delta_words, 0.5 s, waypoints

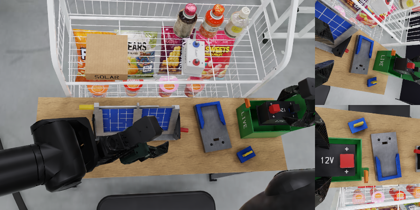R 517 789 270, -30 95 -2, -6 0 100, 60. L 128 776 169, 68 67 30, 41 -1 -91, 32. Camera 854, 13 94 32, 99 -14 0

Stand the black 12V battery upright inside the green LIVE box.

R left 5 down 55 tipright 4 close 20 L left 1 up 1 near 1 tipaway 0 open 1
